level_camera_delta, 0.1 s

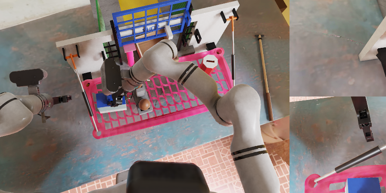R -123 774 230, -51 85 -9, -15 2 99, 37. L -316 816 238, 1 93 35, 99 -5 10, 49. Camera 992, 0 96 29, 100 0 0

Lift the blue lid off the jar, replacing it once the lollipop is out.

R500503501501500499501 L500500500500500500501
